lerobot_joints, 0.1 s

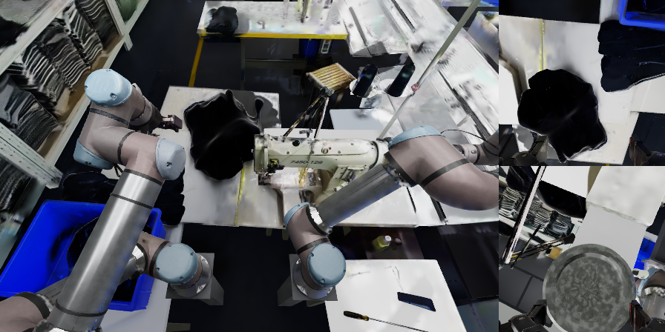R joints 20 -47 58 -20 -65 -199, 385 -572 372, 9 99 -12, -92 4 -39, 88. L joints 72 -127 113 -102 -82 -16, 368 291 516, 46 0 -89, -2 100 -1, 87. Camera -157 5 1097, 55 1 -83, 1 -100 0
{"right_j1.pos": 19.8, "right_j2.pos": -46.7, "right_j3.pos": 58.1, "right_j4.pos": -19.6, "right_j5.pos": -65.0, "right_j6.pos": -199.4, "right_grip.pos": 100, "left_j1.pos": 72.4, "left_j2.pos": -126.8, "left_j3.pos": 112.5, "left_j4.pos": -101.6, "left_j5.pos": -82.1, "left_j6.pos": -16.3, "left_grip.pos": 100}

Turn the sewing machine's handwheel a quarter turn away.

{"right_j1.pos": 21.5, "right_j2.pos": -48.2, "right_j3.pos": 63.4, "right_j4.pos": -22.5, "right_j5.pos": -65.5, "right_j6.pos": -201.5, "right_grip.pos": 100, "left_j1.pos": 72.4, "left_j2.pos": -126.8, "left_j3.pos": 112.5, "left_j4.pos": -101.6, "left_j5.pos": -82.1, "left_j6.pos": -16.3, "left_grip.pos": 100}
